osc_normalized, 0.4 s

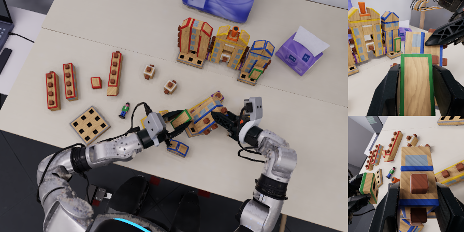R 384 -38 159, 28 87 -42, 56 -50 -66, 31. L 331 40 169, 81 -58 -7, -58 -81 6, 31. Camera 137 -22 857, 26 12 -96, 43 -90 0

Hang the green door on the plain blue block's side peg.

[0.000, 0.000, 0.000, 0.000, 0.000, 0.000, 1.00, 0.005, -0.111, 0.018, -0.039, -0.075, -0.046, 1.00]
